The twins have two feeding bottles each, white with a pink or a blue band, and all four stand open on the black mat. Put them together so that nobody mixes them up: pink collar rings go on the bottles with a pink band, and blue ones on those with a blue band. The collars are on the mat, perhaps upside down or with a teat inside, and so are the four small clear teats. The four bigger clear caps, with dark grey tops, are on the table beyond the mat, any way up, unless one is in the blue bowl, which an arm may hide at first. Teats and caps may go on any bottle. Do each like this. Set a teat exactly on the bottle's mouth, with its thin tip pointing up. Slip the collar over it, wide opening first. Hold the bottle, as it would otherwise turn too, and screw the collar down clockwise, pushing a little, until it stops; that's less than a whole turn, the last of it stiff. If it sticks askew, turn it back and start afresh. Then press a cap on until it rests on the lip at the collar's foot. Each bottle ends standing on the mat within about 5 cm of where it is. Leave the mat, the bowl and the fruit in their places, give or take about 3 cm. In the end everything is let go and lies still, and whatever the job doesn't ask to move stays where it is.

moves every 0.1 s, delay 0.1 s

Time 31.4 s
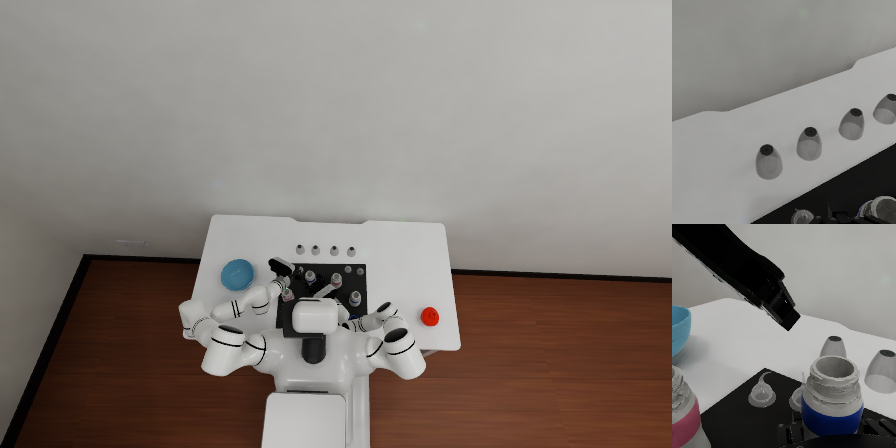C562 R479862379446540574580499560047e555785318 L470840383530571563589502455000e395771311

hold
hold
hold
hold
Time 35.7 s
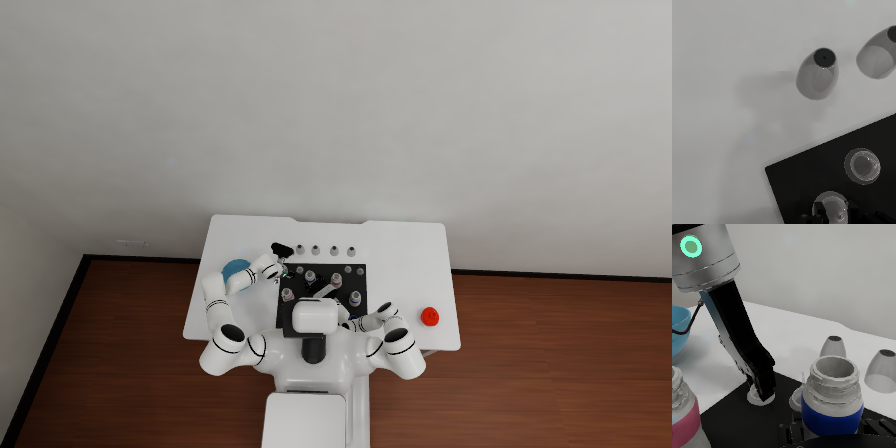C562 R479862379446541574580499560047e555785317 L455866386511596527593500464021e409763333

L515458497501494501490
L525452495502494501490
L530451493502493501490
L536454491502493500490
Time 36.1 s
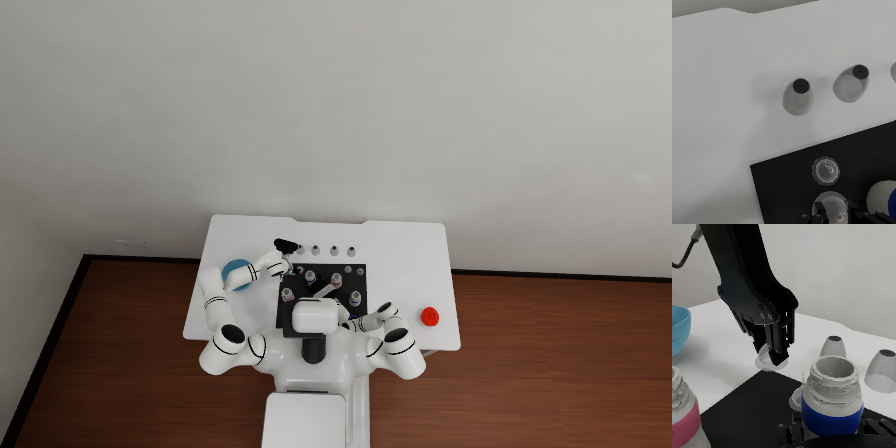C562 R479862379446541574580499560047e555785317 L462849383507596528597500474021e410758337

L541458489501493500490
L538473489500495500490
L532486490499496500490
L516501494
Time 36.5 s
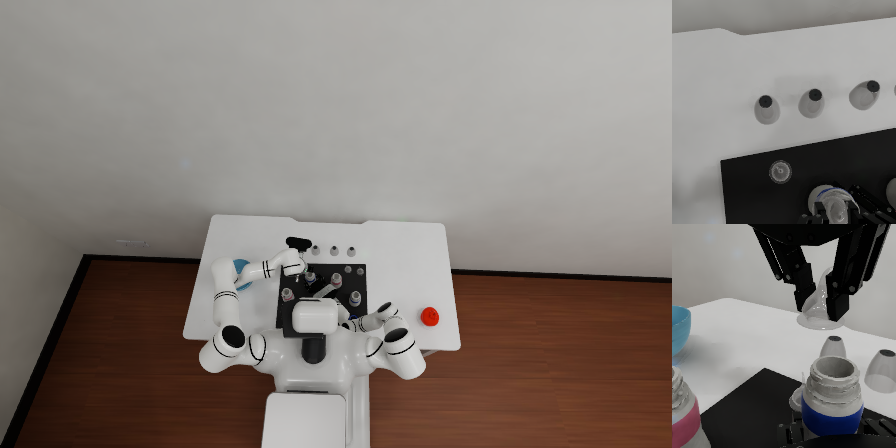C562 R479862379446541574580499560047e555785317 L477836379504595529599500485021e421755343

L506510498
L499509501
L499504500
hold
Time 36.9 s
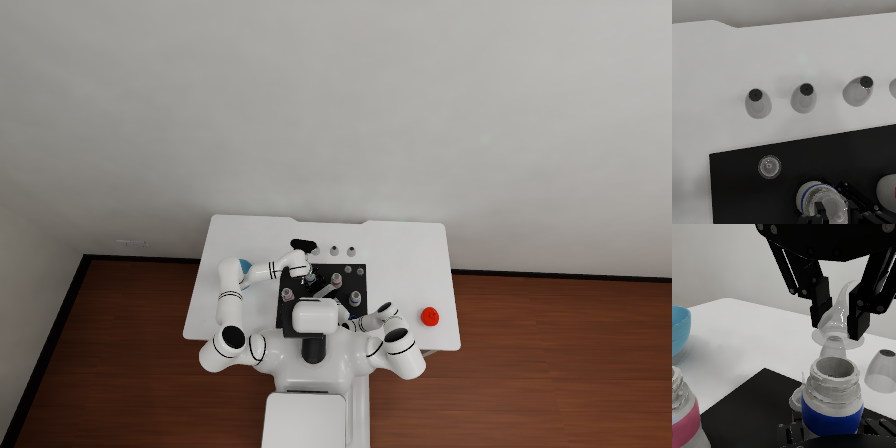C562 R479862379446541574580499560047e555785317 L480838378504596529599500486021e425756343

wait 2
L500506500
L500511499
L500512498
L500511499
